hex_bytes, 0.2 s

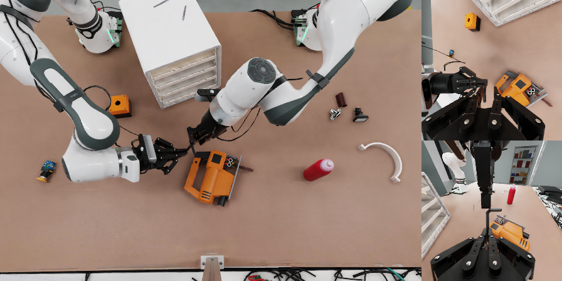R -104 828 252, 82 50 29, 34 0 -94, 8. L -52 771 273, -45 88 -15, 83 48 28, 30. Camera 1010, -1 94 34, 100 1 0

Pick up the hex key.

8057FB7FB800800800FFF8027FE854800800800A9B
